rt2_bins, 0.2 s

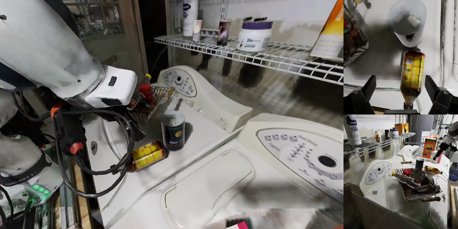R 355 -214 160, 38 20 -90, 3 -98 -20, 86. Camera 277 -535 440, 43 67 -61, 82 -57 -4

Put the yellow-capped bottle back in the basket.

0 119 123 123 128 134 126 7
